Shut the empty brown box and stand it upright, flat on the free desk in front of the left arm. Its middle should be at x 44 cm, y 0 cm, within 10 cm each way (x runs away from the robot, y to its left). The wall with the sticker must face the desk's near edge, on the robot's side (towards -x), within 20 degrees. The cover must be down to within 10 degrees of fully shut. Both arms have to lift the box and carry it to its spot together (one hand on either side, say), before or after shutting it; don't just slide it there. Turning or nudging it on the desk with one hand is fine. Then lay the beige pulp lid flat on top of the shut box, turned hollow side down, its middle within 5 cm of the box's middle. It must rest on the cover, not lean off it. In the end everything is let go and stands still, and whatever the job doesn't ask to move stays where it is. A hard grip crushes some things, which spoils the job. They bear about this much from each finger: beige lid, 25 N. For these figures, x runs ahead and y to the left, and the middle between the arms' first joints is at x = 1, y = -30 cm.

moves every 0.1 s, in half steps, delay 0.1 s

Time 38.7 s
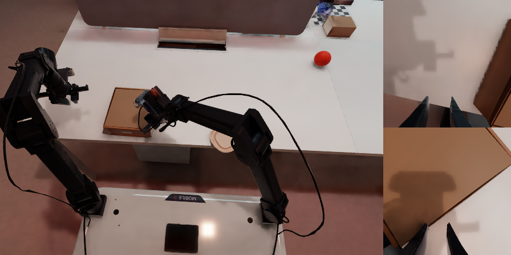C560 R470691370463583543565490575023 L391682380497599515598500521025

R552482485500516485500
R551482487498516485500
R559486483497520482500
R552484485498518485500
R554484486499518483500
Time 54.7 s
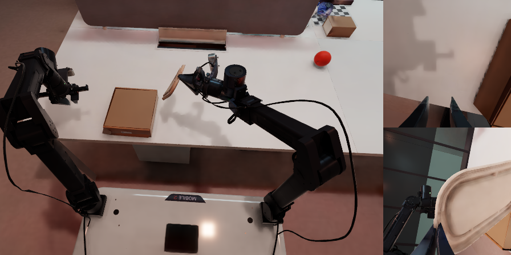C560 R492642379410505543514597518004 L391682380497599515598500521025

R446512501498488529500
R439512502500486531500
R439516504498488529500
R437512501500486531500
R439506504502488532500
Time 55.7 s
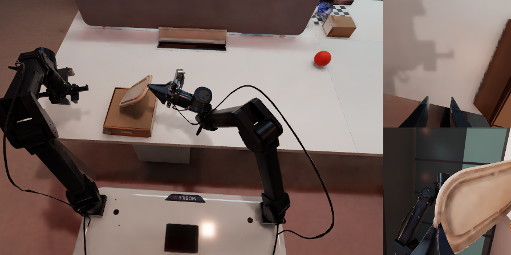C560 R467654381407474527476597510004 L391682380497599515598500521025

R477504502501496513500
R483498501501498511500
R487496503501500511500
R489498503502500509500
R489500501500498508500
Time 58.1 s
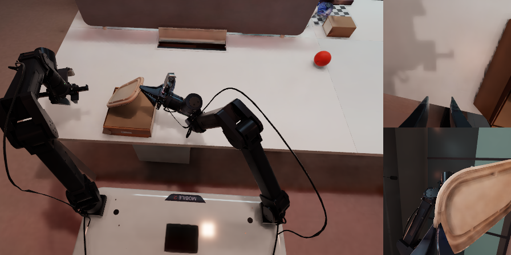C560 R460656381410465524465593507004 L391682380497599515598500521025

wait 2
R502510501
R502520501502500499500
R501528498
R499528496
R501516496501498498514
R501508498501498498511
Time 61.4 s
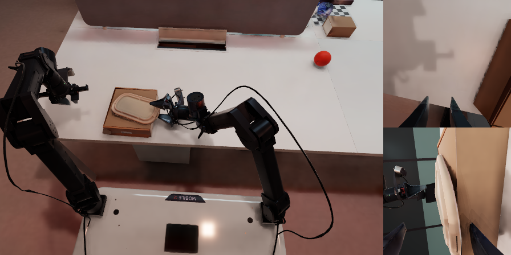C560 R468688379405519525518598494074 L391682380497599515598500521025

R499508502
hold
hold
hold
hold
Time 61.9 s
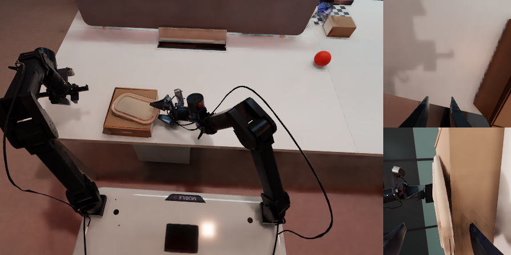C560 R468689379405518525517598494074 L391682380497599515598500521025

R527500493
R556500485
R563494484
R566464485
R571446478
R575432477
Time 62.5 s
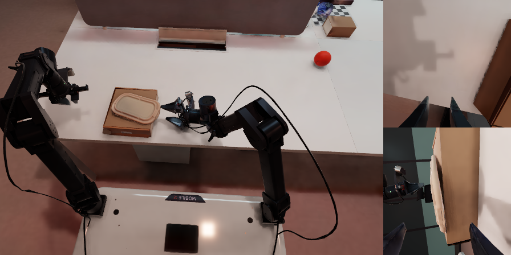C560 R482686375405518526517598494074 L391682380497599515598500521025

R575434477
R547462482
R516490488
R502508492495498496500
R500504494
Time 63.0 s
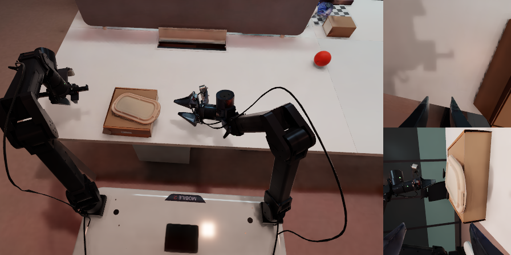C560 R492677373405518526517598495074 L391682380497599515598500521025

R500502494
R499496496
R499496496
R499496496
R499496496
R499496496
R501496498
R501498498
hold
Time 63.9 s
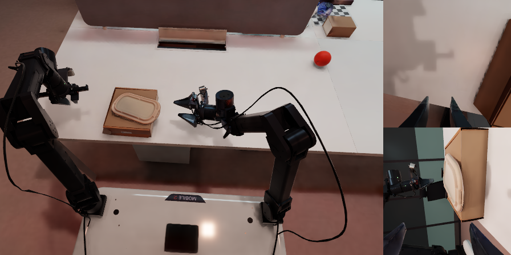C560 R492678373405519526518598494074 L391682380497599515598500521025

hold
hold
hold
hold
hold
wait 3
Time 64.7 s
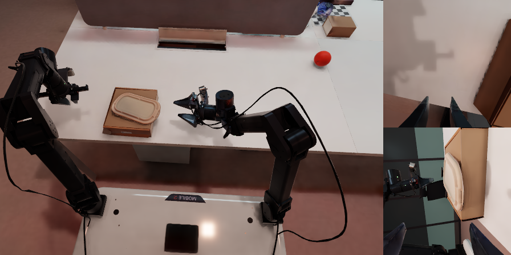C560 R492678373405519525518598494074 L391682380497599515598500521025

hold
hold
hold
hold
hold
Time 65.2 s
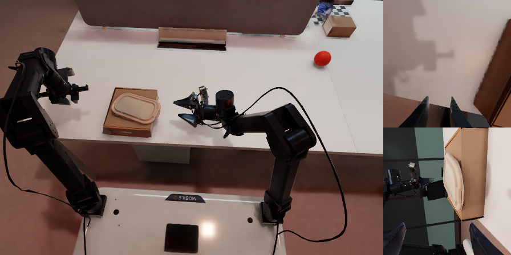C560 R492678373405519525518598494074 L391682380497599515598500521025

hold
hold
hold
hold
hold
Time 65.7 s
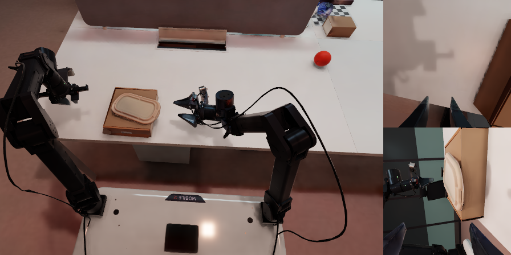C560 R492678373405519525518598494074 L391682380497599515598500521025

done
